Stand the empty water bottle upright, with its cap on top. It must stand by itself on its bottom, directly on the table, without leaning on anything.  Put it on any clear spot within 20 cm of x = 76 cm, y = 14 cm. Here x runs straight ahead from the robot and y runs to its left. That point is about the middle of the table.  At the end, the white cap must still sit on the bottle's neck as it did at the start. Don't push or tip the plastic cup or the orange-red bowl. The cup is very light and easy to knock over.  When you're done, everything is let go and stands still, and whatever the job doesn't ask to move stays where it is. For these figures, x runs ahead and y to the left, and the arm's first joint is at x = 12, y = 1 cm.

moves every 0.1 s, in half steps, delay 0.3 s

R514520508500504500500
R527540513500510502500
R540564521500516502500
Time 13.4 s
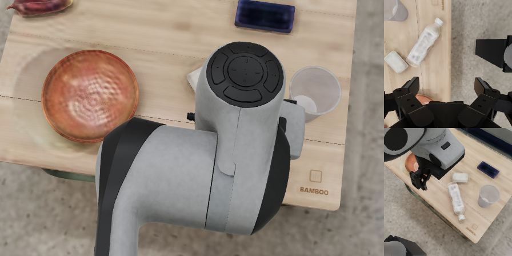C575 R512685288500600500483500401085e492602170

R553588523499522504500
R558600526497524505500
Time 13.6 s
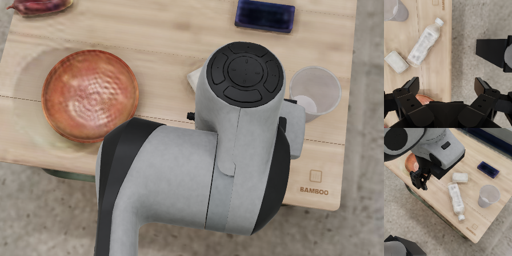C575 R512685288500600501483501402085e493602170

R558606526495526505500
R556606527495526505500
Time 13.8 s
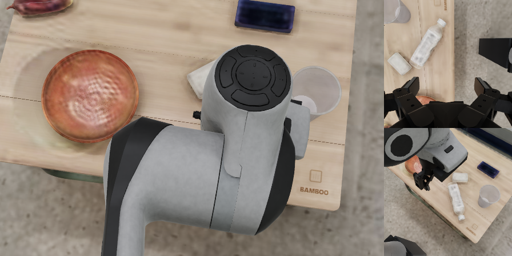C575 R515688290499600503480503402085e493601172

R554604527497528505500
R540582519496522503500
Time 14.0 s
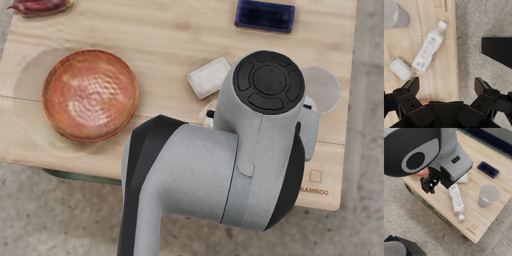C575 R519695292498600504473503404085e493598178

R535584516497524505500
R533586516497526505500
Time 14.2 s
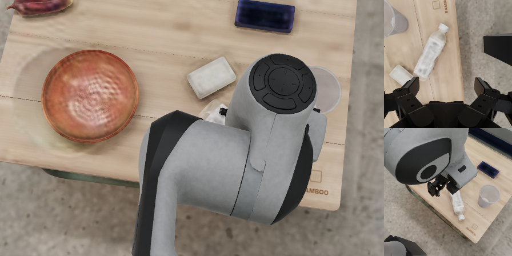C575 R522700294498600504469503405085e494597183

R538594520499528506500
R531580515499524506500
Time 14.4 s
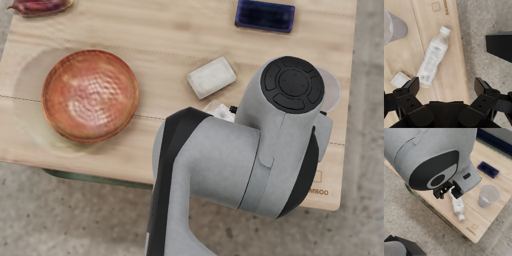C575 R526707296498600504463502407085e496595190

R529588513497526507500
R527594513497530507500
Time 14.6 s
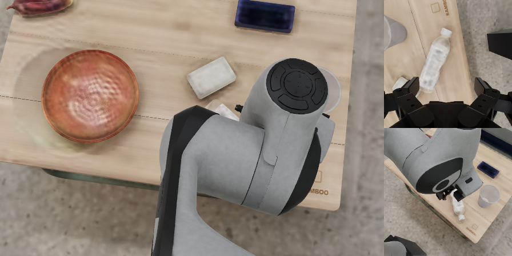C575 R528712298497600505458503409085e497594195

R525594516499532506500
R524586512499528506500
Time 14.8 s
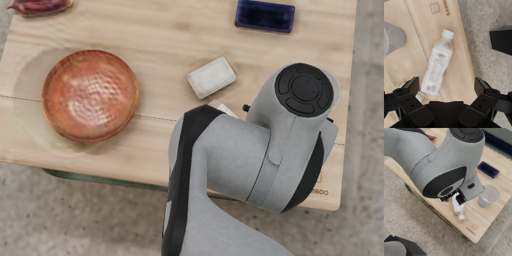C575 R531717299496600505453503412085e499593201

R520580509499526504500
R515568505497524505500
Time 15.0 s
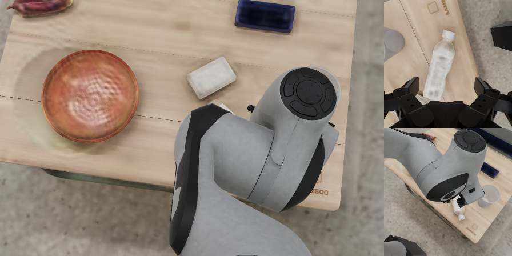C575 R532723300495600506447503415085e501593207

R509558506499524504500
R507550507499520504500
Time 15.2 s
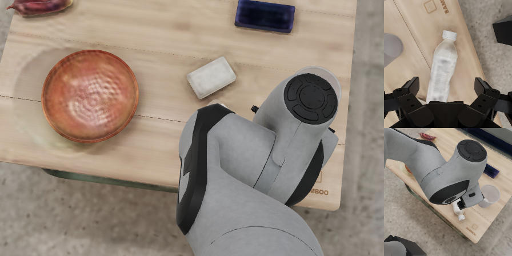C575 R533727301495600506443502418085e502593211

R507542507499518504500
R505538505498516502500
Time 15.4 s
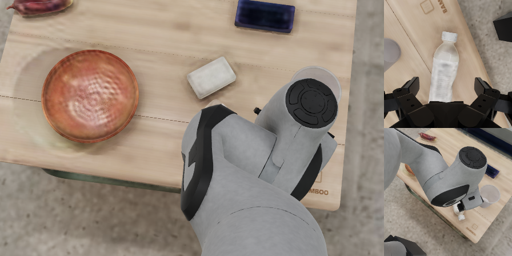C575 R534731301494600507439502421085e503594215

R505536507498514502500
R503534508498512502500
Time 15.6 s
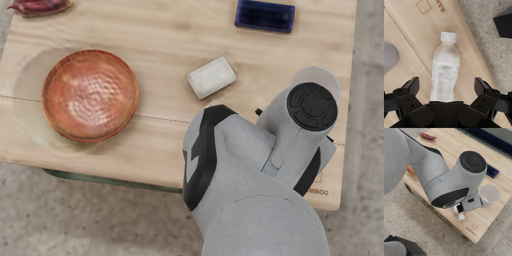C575 R534734301494600507436501423085e504594218

R503534508498512502500
R501532508498510502500
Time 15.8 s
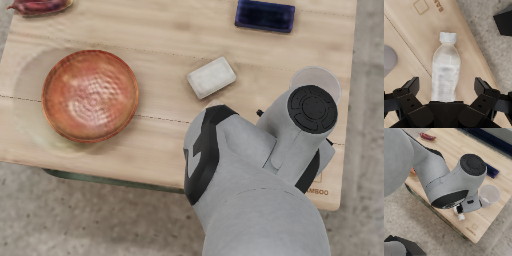C575 R534736301494600507434501425085e504594220

R501528508498508502500
R499522508498506502500
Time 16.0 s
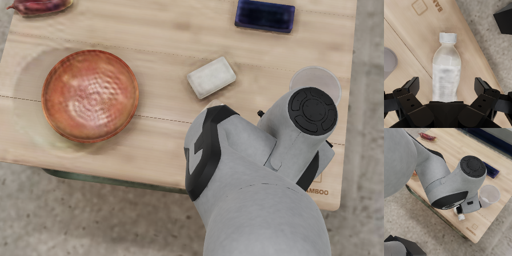C575 R535738301493599508432501427085e505595222

R499518508
R497514509
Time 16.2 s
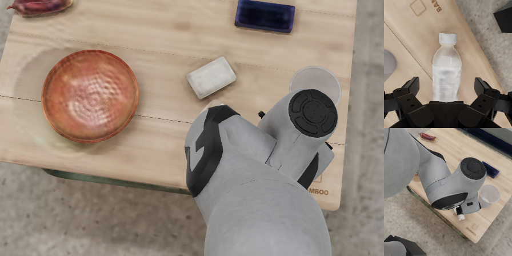C575 R535739301493599508430501428085e505595223

R497514507
R497514507
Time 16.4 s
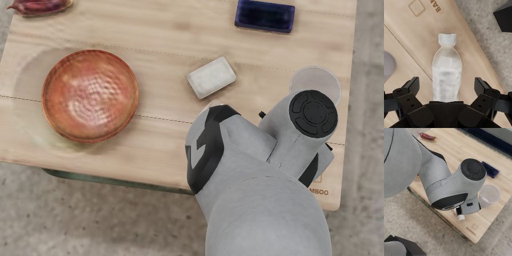C575 R535739301493599508430501429085e505595224

R497514507
R499512504
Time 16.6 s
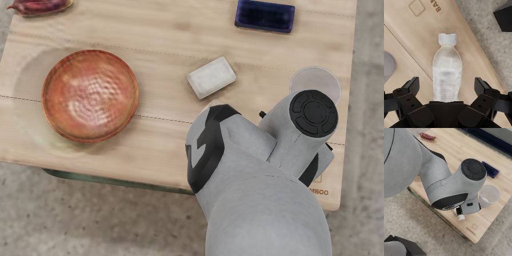C575 R535739302493599508430501429085e505595224

R501508504
hold
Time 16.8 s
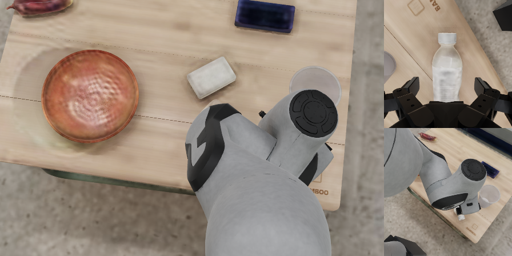C575 R535740302493599508429500429085e505595225

hold
R500496500
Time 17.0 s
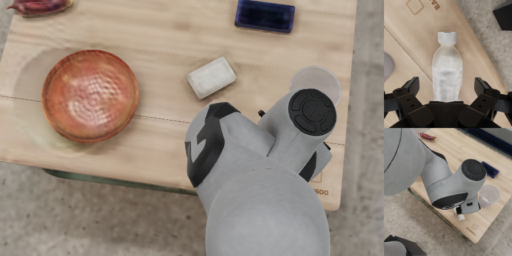C575 R535741302493599507429500430085e506596226

R500494498
R500496498
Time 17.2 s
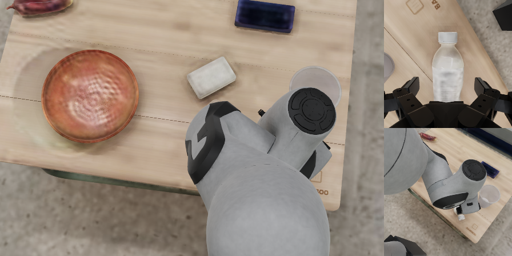C575 R535742303493599507429500430085e506596227

R499496496
R499496496
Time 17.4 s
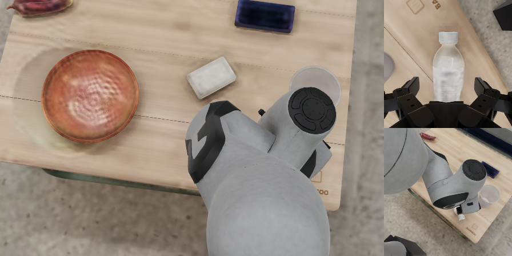C575 R535742303493599507429500430085e506596227

R499496496
R499496496
R499496496
R496522499
R492548501
R488572502
R488594502
R490592502
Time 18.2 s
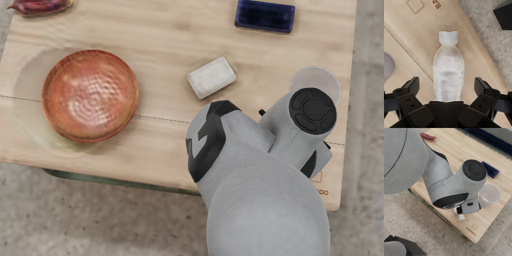C575 R535742303492599509429500430085e506596228

R494584503495498497500
R499556506496498499460
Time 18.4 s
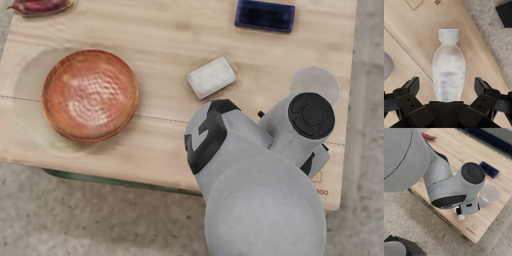C575 R534746303492599510429501430085e506598232

R504534511498498500460
R506518511498500500460
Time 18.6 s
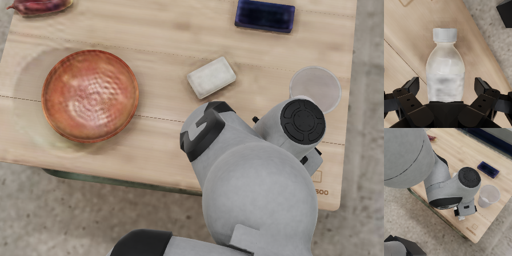C575 R533752302492599508429501430085e507600238

R508510511500500500460
R507508507500500500460
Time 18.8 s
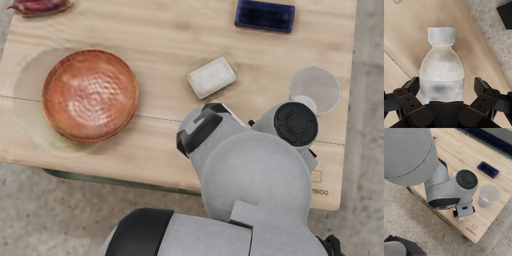C575 R532755302493599508429500429077e508601240

R507510505498500500460
R505510505498500500460
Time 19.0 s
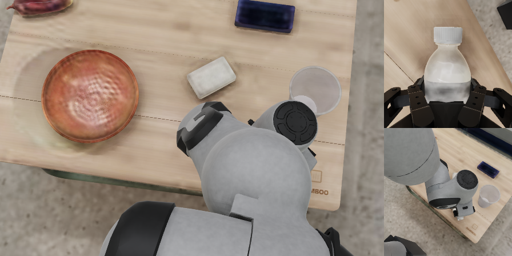C575 R532755303493599508429500429057e508601241

R505510503
R503508504
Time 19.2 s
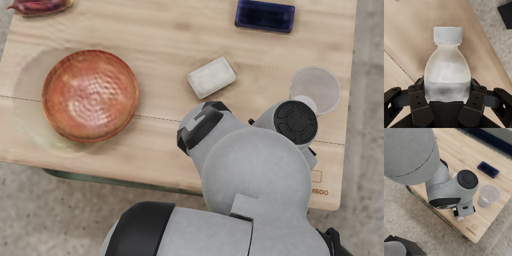C575 R532755303493599508429500429057e508601242

R500508500
R500508498
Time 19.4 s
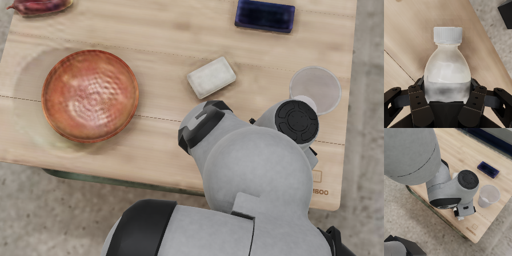C575 R533756304493599508429500429057e508602242

R495486493
R490464490
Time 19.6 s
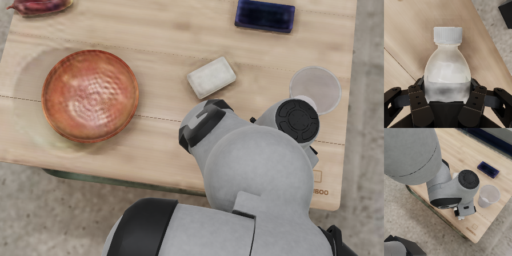C575 R533756304493599508429500430057e508602242

R479426485492494489490
R470388481488494480490
R454356484486492466490
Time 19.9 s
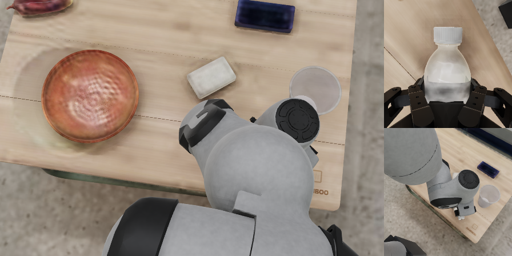C575 R533756304493599508429500429057e508602242

R438336485485490460490
R446366481492494469490
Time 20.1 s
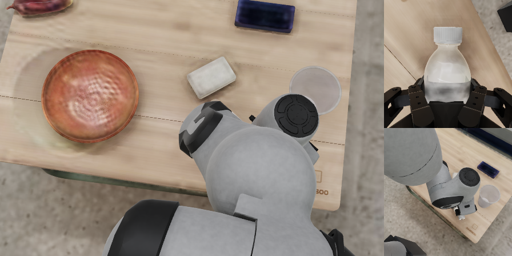C575 R534753304496600503432500427057e507600239

R462404480498498480490
R482448481503500491490
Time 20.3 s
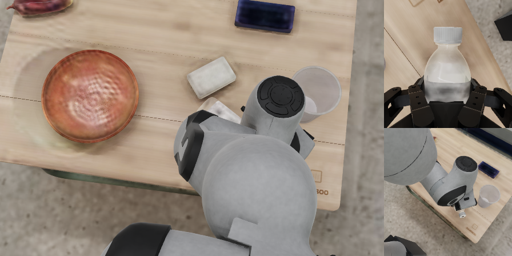C575 R531744304506600497435501424057e505597232

R493478475
R495492472
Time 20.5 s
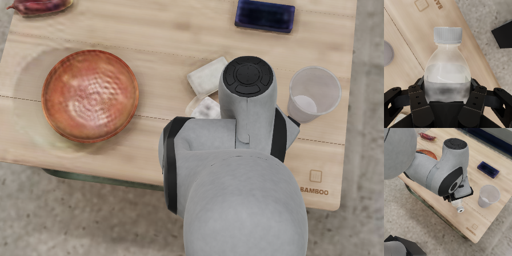C575 R527735305512599496436505423057e503595224

R495492474
R496488478
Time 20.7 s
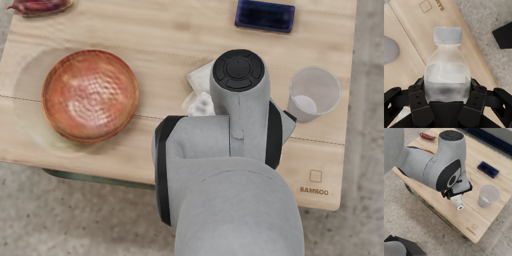C575 R527734305513599496437505423057e502594222

R496484487
R495484493
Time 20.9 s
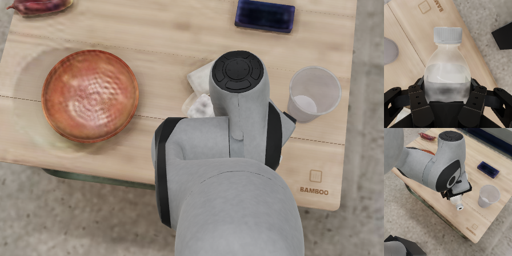C575 R527734304513599495436505423057e502594221

R493486497
R496494499
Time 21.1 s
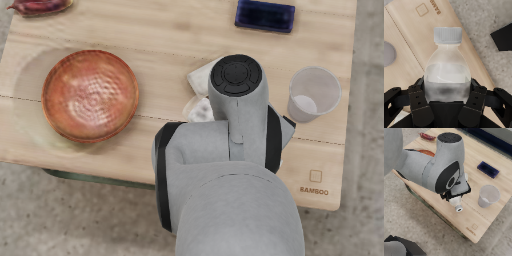C575 R527734302514599495436505423057e502594220

hold
R502504502
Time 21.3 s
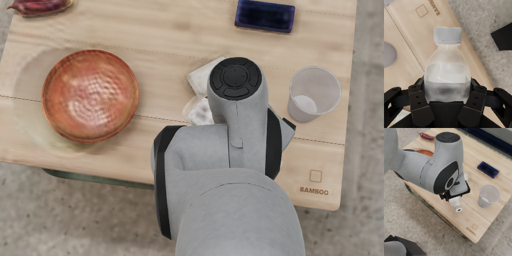C575 R526733302514599496436506424057e502594218

R503506504
R503506504
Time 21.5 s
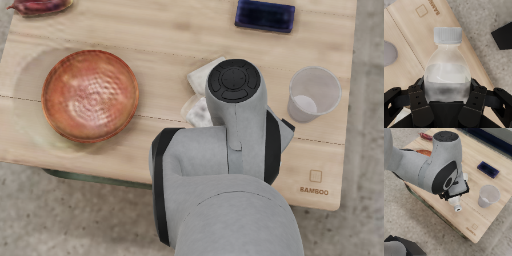C575 R526732302514599497436507424057e502594217

R503506504
R503506504
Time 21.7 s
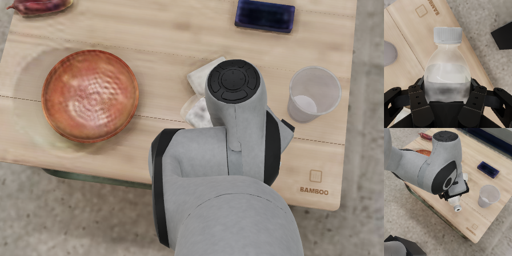C575 R526732301514599497436506424057e502594216

R503504504
R503504504
R503504506
R491484508494496489490
R482464511490494479490
R465440520484490468490
R448422530483488462490
R442416537482486458490
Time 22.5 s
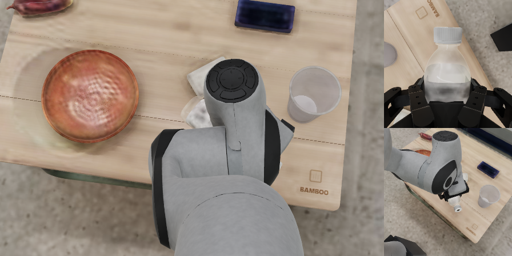C575 R526731301518598494437507423057e502594216

R440418539482484456490
R442428541482484456490
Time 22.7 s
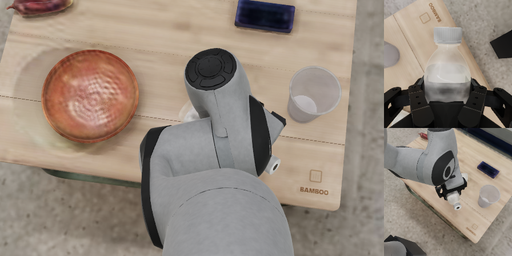C575 R523727302527596489440508420057e500594217

R443444545480484457490
R444464551478486457490
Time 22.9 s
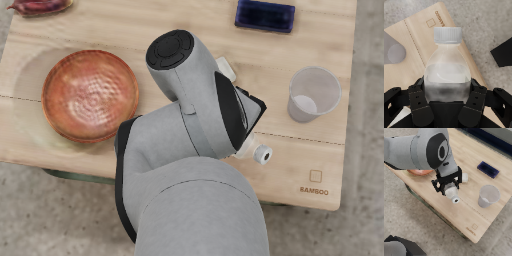C575 R520723304536593487443510418057e499594217

R443480555476486458490
R441494557474486458490
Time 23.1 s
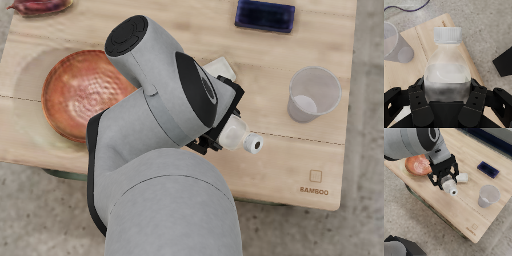C575 R515715307550585485450514415057e496594219

R442502559474486458490
R443508557474486458490
